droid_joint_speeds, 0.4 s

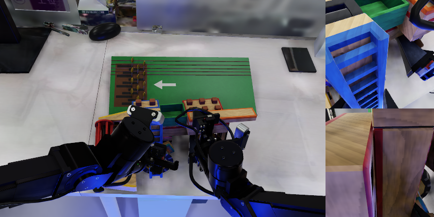R joints 38 95 32 50 19 97, 374 -77 114, 92 31 -25, -25 -4 -97, 79. L joints -50 85 54 -13 -13 -30, 291 12 122, 59 -41 -70, -33 -91 25, 30. Camera -1 -2 701, 57 1 -82, 8 -100 4

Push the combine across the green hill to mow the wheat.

[0.00, 0.00, 0.00, 0.00, 0.00, 0.00, 0.56, -0.02, 0.00, -0.08, 0.14, -0.08, 0.06, 1.00]
